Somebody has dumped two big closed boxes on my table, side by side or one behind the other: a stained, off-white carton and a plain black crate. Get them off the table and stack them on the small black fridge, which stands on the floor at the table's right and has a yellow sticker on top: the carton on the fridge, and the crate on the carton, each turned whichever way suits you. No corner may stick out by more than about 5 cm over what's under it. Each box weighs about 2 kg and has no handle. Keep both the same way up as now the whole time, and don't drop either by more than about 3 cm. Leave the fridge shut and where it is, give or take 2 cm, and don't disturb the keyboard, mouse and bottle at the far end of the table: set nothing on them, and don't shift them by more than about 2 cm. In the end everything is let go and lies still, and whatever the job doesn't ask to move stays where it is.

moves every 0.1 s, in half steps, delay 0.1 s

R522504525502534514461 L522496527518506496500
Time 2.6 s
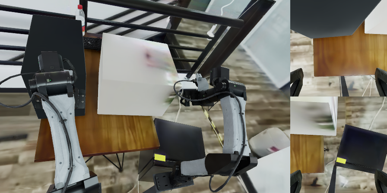C548 R598639373492590543598500520098 L464639344492589544598500519098

R541510551503566526462 L544490555535512491500
R552516572504592544479 L564494568545518488500
R549520580504604558500 L570490573551522489500
R545524591507610568500 L574492573555524489500
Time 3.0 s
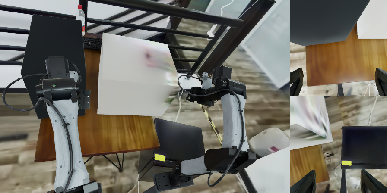C548 R604641380495589546599511490061 L470641349498585553599495513098

R542524601510614573500 L577492574557524488500
R514538619506604578500 L583492574561528490500
R490548635507594580500 L585486575563530489500
R471556643505582580500 L583482574566532495500
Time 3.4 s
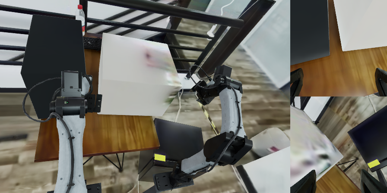C548 R611647394494586550572539442060 L482647356510572569599489498098

R461556645506574578500 L583478574568534497500
R450554640508562572500 L575486577567534503500
R446550635509554563500 L569492577563532506500
R443550617509540551500 L550488574560526510500
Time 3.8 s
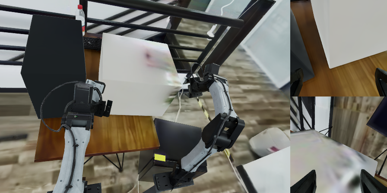C548 R607660414484583554529556422060 L495655364523555580597490479098

R443550603507528539500 L538484570556520515500
R454538579507518525500 L517476562551514517500
R465530557506512513500 L504470558545510518500
R489514526501508504500 L495470537528502510500
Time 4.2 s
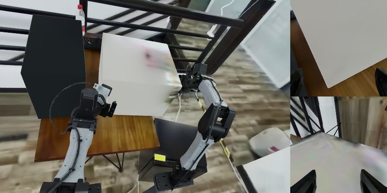C548 R599670428478579557508560420060 L499660373528541587595500469098

R508504499497504496500 L490478515510496503500
R511500492 L494482503506496499500
R509500493 L494482501
R505498493 L496482501
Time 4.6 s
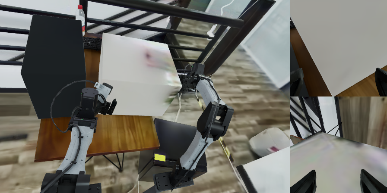C548 R598671429477579557506560420060 L499659376528538588595504469098

R503498494 L498482500
R503498496 L498482500
R503498496 L498482500
R505498495 L498482500
R505498495 L498482500
R503498496 L498484500
R503498496 L498486502
R503496496 L498490502
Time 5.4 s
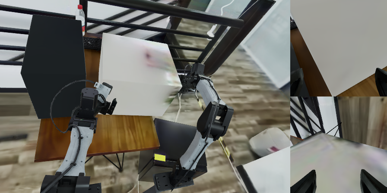C548 R598672429478579557506559420060 L499658375527537589595504469098

R504496497 L498492502
R502496498 L498492502
R502494498 L498492502
R502494498 L498492502
R502494498 L498492502
R502494498 L500492502
R504494497 L498492502
R504494499 L500494502
R502494500 L500492502
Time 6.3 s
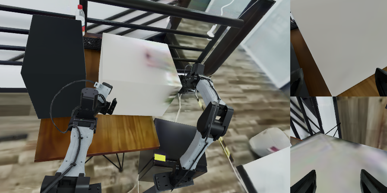C548 R599672429478580556506558419060 L499658375527536589595504469098

R500492500 L500494502
R500492500 L500494502
R481486493498494500500 L503506522492500501500
R462478485496488501500 L508516541482498500500
R454480490498486502500 L516502558492504499500
R447484495503486504500 L522492560504508499500
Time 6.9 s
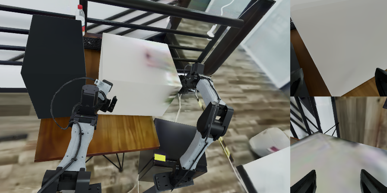C548 R597671428478581554508557418060 L499657379526538589595503470098

R451492499503488504500 L531500534506512499500
R458492500503490504500 L537500519504514497500
R461490497503490506500 L545498502501520496500
R459490495501490510500 L551498491499524494500
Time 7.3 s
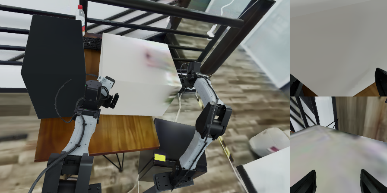C548 R592671427476581553511557418060 L501658384529539588595503468098

R427488486500480516500 L576484482505540489500
R396484476497472523500 L605470474508554487500
R372474461496464531500 L631414468533568488500
R348464448495456537500 L656360463555582489500
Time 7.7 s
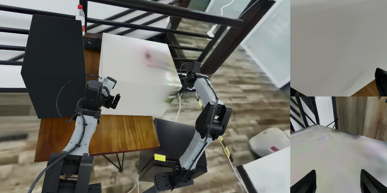C548 R592671427476581553512557419060 L503658384532538587594502465099

R365452444501452536500 L661354438550582483500
R385442439507450535500 L664346413547582475500
R393446422505448534500 L670344386545586472500
R399452409500448532500 L676344369545588472500
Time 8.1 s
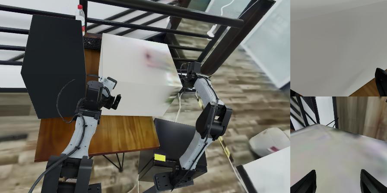C548 R592671426474581553513558419060 L505657381533539586593498464099

R403454398496450533500 L673348360545592472500
R402460390494450533500 L668350356547592471500
R404464376491452536500 L661356351548592469500
R405468366487454538500 L657360348548592469500
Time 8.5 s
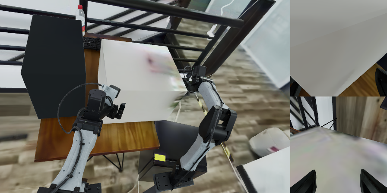C548 R597670420474581553519558421060 L511655367541540582591489460099

R408472355483458541500 L649364347548592467500
R409476349480460543500 L643368345546592468500
R408480341478464545500 L633372349546590468500
R409484335476466548500 L625378350546588468500
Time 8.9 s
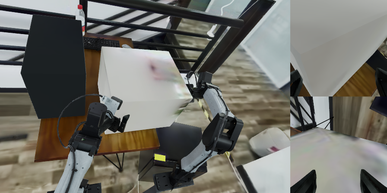C548 R602670408473581552523557421060 L517654351549537579587482454099

R407486331475470552500 L614382357546586468500
R405488331473474552500 L607386362546584468500
R403488337473476554500 L598394374546580470500
R402488344473478554500 L593398382544576470500
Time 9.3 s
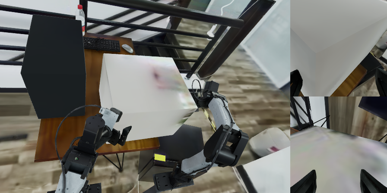C548 R605670393472582551521557420060 L519653338556533576583476449099

R398488354475480556500 L588404391543574472500
R395488365477482556500 L583406400543570474500
R399488397479480551500 L580428419532566480500
R403490422482480549500 L578452433520562483500
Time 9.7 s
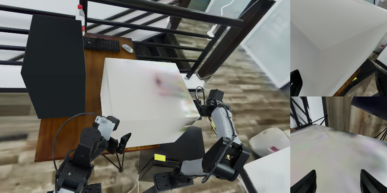C548 R607670382472581551518557420060 L519652331558527577581473448099

R427492467490484534500 L557476462511544490500
R453492498498492518500 L538500485502528498500
R479490511503500510500 L514508500500510502500
R505490524508506499500 L492516515497494508500
R555486537511520492500 L456522500491476511500
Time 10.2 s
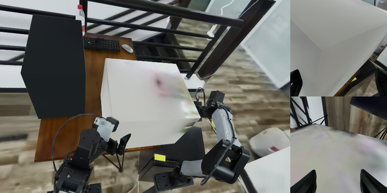C548 R607670381472581551517557420060 L519652331558527577581473448099

R606482550516534484500 L419528487488458514500
R593482544514530486500 L429522483487464512500
R563484532513520490500 L456516488491478509500
R521486519509508495500 L485518494489494508500
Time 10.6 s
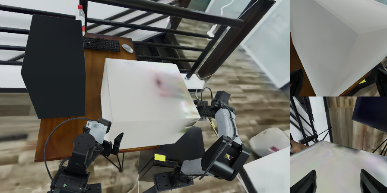C548 R618670385484580557510559420060 L510654330544530585589475463099

R506488515506502499500 L496518497491498507500
R504490514 L497510496495500505500
R502490512 L498506498
R502490512
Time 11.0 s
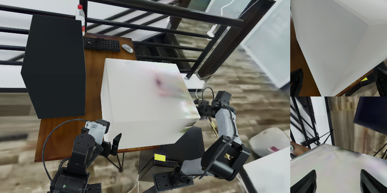C548 R619669386485580559510560421060 L509655329542533585590475465099

R502490512
R502490512
R502490512
R501492510
R501496508
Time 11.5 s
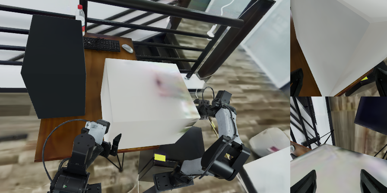C548 R620668387486579559510561421060 L509656329542534584590476465099

R501498504
hold
hold
hold
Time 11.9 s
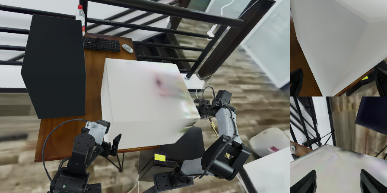C548 R620668387486579560509561421060 L509656329542534584591476465099

hold
hold
hold
R496494519504500499500 L467508482505496536460
R493490535508498501500 L435518464511490569460
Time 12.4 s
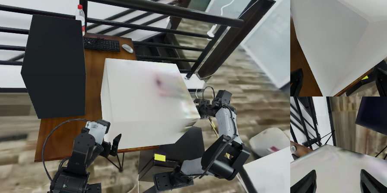C548 R620668387486579560509561422060 L509656329541535584591477465089

R490492544508496501500 L424508472521490584460
R488498544506496501500 L428500488528494587460
R488504542 L448486531530494555460
R485506540 L464464563533496522469
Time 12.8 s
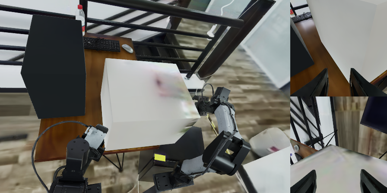C548 R619667394485577562510564424060 L498655327521536591595514472023

R486508542 L486454603538508485484
R488508544502498500500 L496452632539516462500
R488510546 L507454638541528444500
R490512546 L516442631548538435500
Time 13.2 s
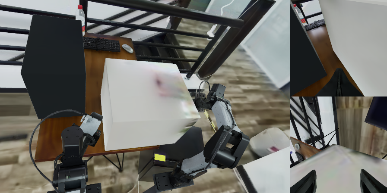C548 R616669400482576562511564424060 L492655342519528594597512477000

R488512542 L519436610552544434500
R485510540 L523434592554548438500
R484510534 L525442577549548447500
R484510528 L525454567544548454500
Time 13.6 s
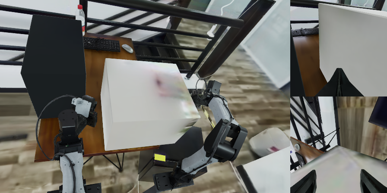C548 R614671407482576562511564424060 L491656362537510593592484465000

R484510518498502498500 L526464545538542465500
R485510508 L528464525535534475500
R488506498496500501500 L515464508524516487500
R490506485495496505500 L502478498514502496500
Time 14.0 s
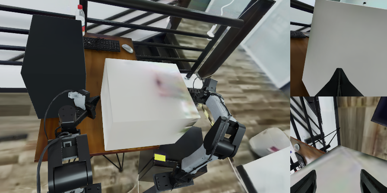C548 R611672409482577562511564424060 L492660373550495586581469451000

R494506485494496503500 L501488494506498499500
R494506485494496503500 L501496494
R494506487 L503496494
R494504489 L503496494
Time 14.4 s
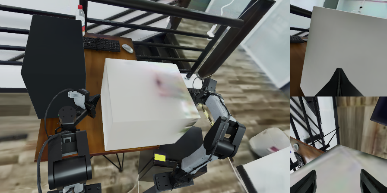C548 R611673409482577561511563423060 L492658373551491586581470449000

R495504491 L503496494
R495504491 L503496494
R495504491 L503496494
R495504491 L503496494
R495504491 L503496494
R495504491 L503496494
R495504491 L503498494
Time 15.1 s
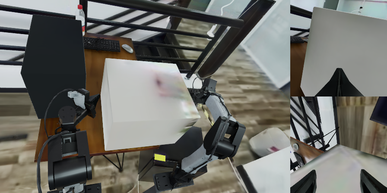C548 R611673409481577561511563423060 L492658373550491586581470450000

R495502491 L501502496
R497502492 L501504496
R497500494
hold
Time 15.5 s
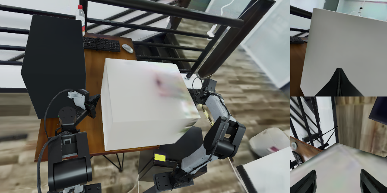C548 R610673408480578559512562422060 L492658372550491586581470450000

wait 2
R471500492500492502500 L527500506510504517500
R441500484499484504500 L552500513521508534500
R405502468494472515500 L588502494521530534500
R377504454489464526500 L606504478516548526500
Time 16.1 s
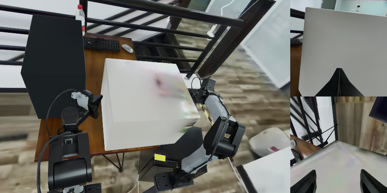C548 R606673408477578558514562423060 L497658372554491584581477446000

R349494430483454541500 L627498440515572522500
R313484404478444558500 L664492401517602522500
R328422420494444557500 L656414400550590526500
R342362433509446555500 L648336399583578529500
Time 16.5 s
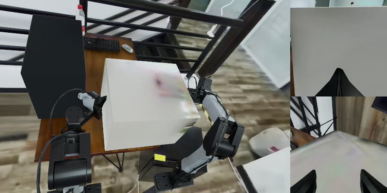C548 R601673407472578556518562423060 L501658372557491582580485442000

R355346429511448555500 L660340398580586527500
R364332432515450552500 L671342394578594528500
R374332430519452554500 L682354395570600527500
R379338430521454554500 L687368394562604526500
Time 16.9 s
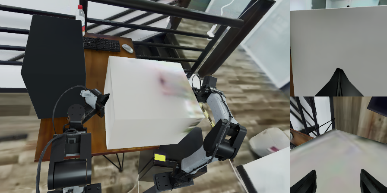C548 R605667404474579555516560422060 L504653373560487579578487438000

R391356426520458556500 L698378399558608524500
R399368427520460556500 L704390400552612523500
R408384430518462558500 L713404405547614522500
R411392435520464558500 L719414402543616520500
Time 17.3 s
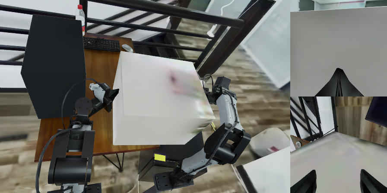C548 R618660400482579559510561421060 L514645377570482569568488428000

R416396443522468560500 L727418401543620520500
R419398452526470559500 L730420396543622520500
R422396460530472560500 L736420391547624520500
R421396468532472560500 L738422383547624518500
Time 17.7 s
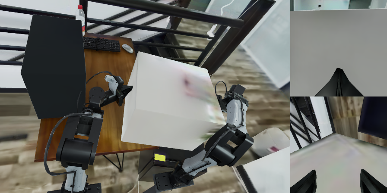C548 R637661392491580559497559419060 L530644384583483553551485415000

R422396472534472560500 L741424375551624517500
R420400478536474558500 L742426366553622517500
R419408485536474560500 L745426356558618514500
R418414489536472560500 L746426348562616512500
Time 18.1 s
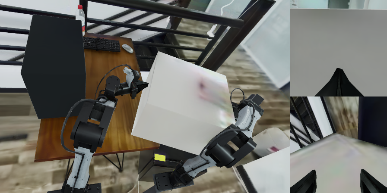C548 R656658382503579562485561422060 L549643392594484531529488405000

R419416495538472559500 L748422335566610507500
R419416499540472559500 L749418323569606503500
R419416501542474555500 L746412307568600499500
R422416506544474555500 L743406298570594495500
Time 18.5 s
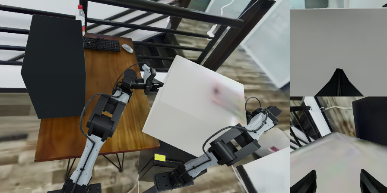C548 R674657371511578561474562426060 L570644397599486507506495400000

R425416512543474551500 L740398290567584489500
R428416518545472548500 L737392282566574483500
R435420525545472546500 L734388279560562478500
R440422530546472542500 L732386275555552474500
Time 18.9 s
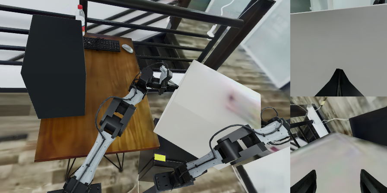C548 R690656359519578559466562429060 L591643397599487490490505401000

R456430548551468533500 L726398264547548477500
R471434567554464523500 L721412252544548480500
R454468607556450529500 L702450251537552491500
R434498642557440535500 L686480251530556498500
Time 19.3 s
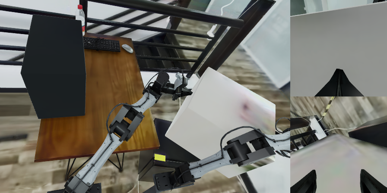C548 R708659348525577558463563432060 L611646392598488486487509401000

R402532671559430547500 L651514270521558509500
R375550682558428557500 L624532285516560514500
R349556694555428561500 L595520310516556512500
R334550702553430561500 L576506330517550510500
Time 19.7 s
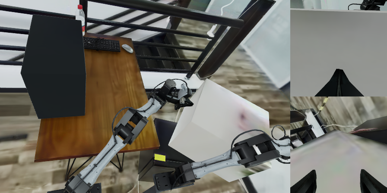C548 R718681353513577562467562429060 L619665389599504485485496401000

R321540710550430560500 L563498340519548506500
R311536713548432560500 L559492351519548504500
R302534706542434559500 L561478356522548497500
R296536693534440558500 L566460362527548490500
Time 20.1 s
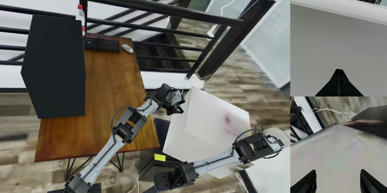C548 R715704369495577564476561425060 L613686389596524486491482402000

R294526675528444559500 L588432357538552481500
R292520663526448559500 L607410352545554474500
R293506643525454563500 L626388356552556467500
R291498625523458567500 L639370362557556460500
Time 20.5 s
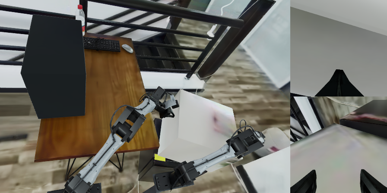C548 R710721385485576563487561422060 L606701389590542489498478402000

R292488601518462576500 L655350366562558453500
R293480580515468581500 L670330368565560447500
R295470568513472583500 L682310368569564442500
R294464560512474585500 L687292374572564436500
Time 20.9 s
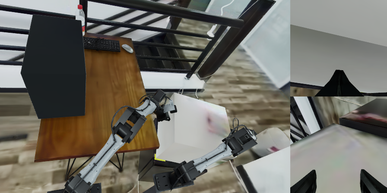C548 R707730390482576562492561422060 L603711389582556493503483401000

R298470556507476584500 L681306379560564437500
R299480551505478584500 L676326383548560439500
R316506529496482575500 L644368402527552446500
R336532508489486566500 L619408421509540450500
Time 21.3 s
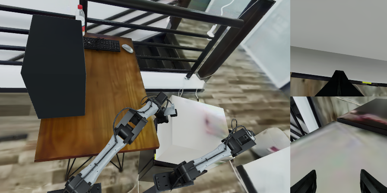C548 R707733390480577561494561421060 L603717388575566496504490401000

R411512502495494537500 L564442465504522467500
R488494498501500508500 L505488509496502488500
R528478500505502491500 L474488514489498491500
R570466499509506477500 L444486518479494495500
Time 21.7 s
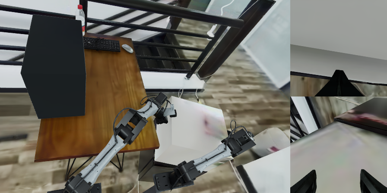C548 R707735390481577561493561421060 L602718388575566496504489401000

R564470499509506477500 L453488510479496495500
R542486498506504485500 L462490503481498496500
R517504492499504494500 L483490490485500496500
R503508494 L499488480487504496500
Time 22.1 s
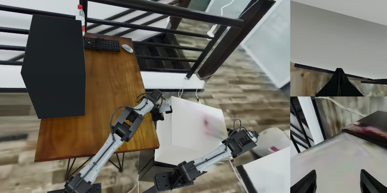C548 R714730391489575565498565424060 L596718393576565497509485402000

R501508496 L501490478490504497500
R499508494 L501490480490504497500
R497508494 L501490478490504497500
R497508494 L501490478490504497500
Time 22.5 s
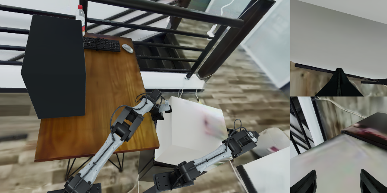C548 R715730391490575565498565424060 L595718393576565497509485402000

R497508494 L501490478490504497500
R495508495 L501490478488504498500
R495508495 L501490478488504498500
R495508495 L501490478488504498500
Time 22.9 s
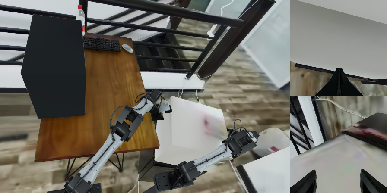C548 R715730391490575565498565424060 L595718393576565497509485401000

R497506494 L501490478488504498500
R497506494 L501488478488504498500
R497504496 L501490478488504498500
R497504496 L502490482490504497500
R497504496 L500490482490504499500
R497504496 L500492484492504499500
